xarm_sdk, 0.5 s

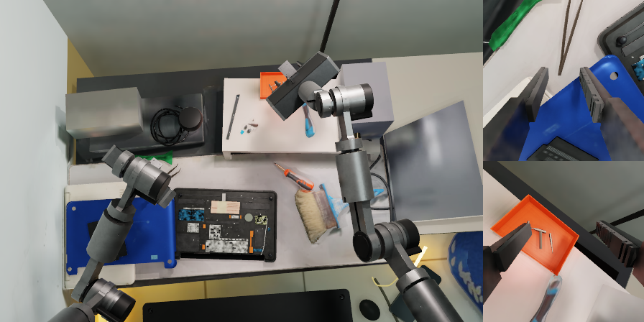R 680 -138 144, 58 9 -81, 55 -78 30, 64. L 443 217 74, 9 1 -100, -66 -75 -7, 30. Camera 159 8 1310, 26 -1 -97, -7 -100 0
right.set_servo_cartesian([680.4, -138.1, 144.5, 159.7, -30.2, 45.6])
right.set_gripper_position(588)
left.set_servo_cartesian([443.0, 216.8, 74.3, -176.1, -3.4, -41.3])
left.set_gripper_position(280)

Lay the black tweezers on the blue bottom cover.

right.set_servo_cartesian([677.9, -138.8, 139.2, 160.1, -29.9, 45.3])
right.set_gripper_position(585)
left.set_servo_cartesian([460.3, 197.2, 49.7, -180.1, 0.0, -53.4])
left.set_gripper_position(275)
